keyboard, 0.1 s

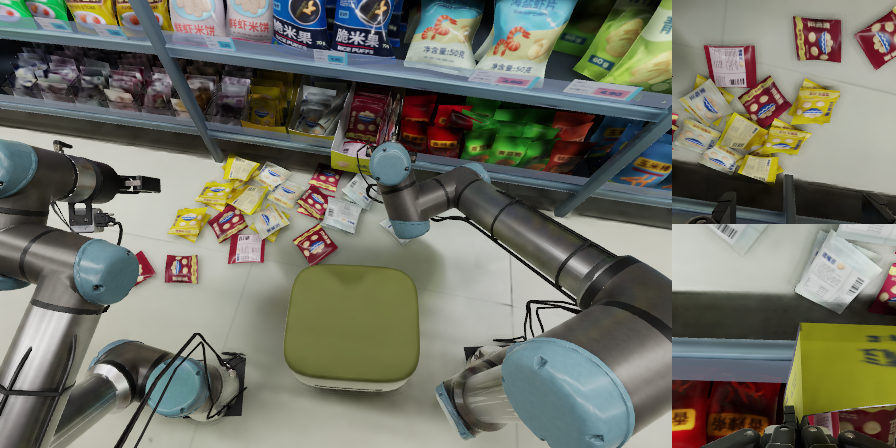R 133 717 596, 15 71 69, -98 0 20, 3. L -441 587 399, -3 87 48, -100 -2 -3, 88. Camera 1003, -2 89 46, 100 2 0

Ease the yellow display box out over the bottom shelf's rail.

R> z15
